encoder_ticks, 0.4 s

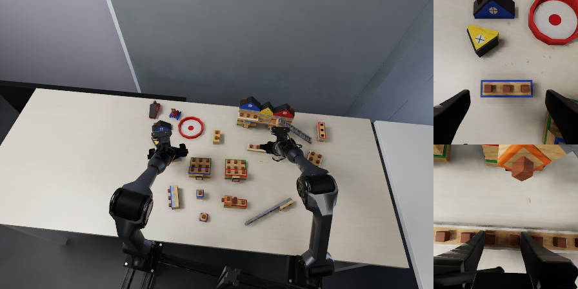R joints 21 128 -84 -13 26 26, 506 -195 30, 49 -1 -87, -3 -100 0, 48. L joints -13 95 -58 16 30 -37, 392 279 91, 48 14 -87, 29 -96 0, 97. Camera -120 43 1056, 51 3 -86, 10 -99 3
2283,3507,1087,1896,2342,2345,48,1897,3128,1390,2230,2394,1623,97

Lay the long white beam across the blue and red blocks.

2297,3458,1102,1894,2360,2359,34,1897,3128,1390,2230,2394,1623,97
